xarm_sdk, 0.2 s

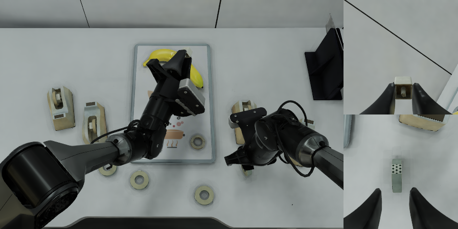R 242 -183 77, 0 0 -100, 28 -96 0, 27. L 442 -19 212, 93 -37 -1, -22 -53 -82, 17. Camera 5 1 875, 41 1 -91, 1 -100 0
right.set_servo_cartesian([242.4, -183.1, 77.4, -179.9, -0.1, 16.3])
right.set_gripper_position(234)
left.set_servo_cartesian([441.6, -19.0, 211.6, -90.8, -35.3, -111.0])
left.set_gripper_position(143)

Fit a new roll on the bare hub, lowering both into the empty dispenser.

right.set_servo_cartesian([245.6, -183.9, 56.7, -180.0, -0.2, 16.2])
right.set_gripper_position(235)
left.set_servo_cartesian([441.6, -18.9, 211.8, -90.8, -35.2, -111.0])
left.set_gripper_position(0)
